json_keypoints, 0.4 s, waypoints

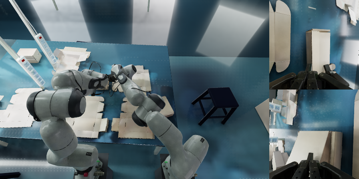R 697 270 93, 12 77 -62, 9 -63 -77, 0. L 566 327 155, 62 3 -78, 78 3 62, 0. Camera -138 -7 1170, 56 0 -83, 1 -100 1
{"right": {"points": [683.3, 177.3, 167.9, 696.2, 276.4, 100.7, 697.9, 263.8, 85.4]}, "left": {"points": [491.5, 324.1, 249.1, 573.8, 327.7, 161.3, 558.1, 327.1, 148.9]}}

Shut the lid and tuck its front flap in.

{"right": {"points": [686.6, 181.9, 142.1, 699.1, 282.3, 76.8, 701.1, 269.9, 61.3]}, "left": {"points": [499.4, 321.7, 236.8, 581.1, 325.0, 148.5, 565.2, 324.4, 136.0]}}
